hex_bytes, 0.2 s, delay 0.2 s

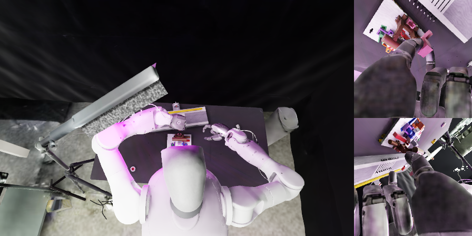R 175 1175 400, -64 76 -9, 11 -3 -99, 36, tips -47 -73 199, -45 -119 199, -26 -79 97, -5 -80 91, 14 -85 82. L 9 1146 443, 7 96 28, 100 -7 -1, 14, tips -39 90 190, -39 113 191, -22 83 95, -3 85 90, 15 90 78. Camera 1301, -1 91 40, 100 1 0

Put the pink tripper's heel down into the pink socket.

8008008008008008009AC8008008008008008008008008008008008008008008007D27EF8FE800800800FFF800800800800800800800800800800800800800800800
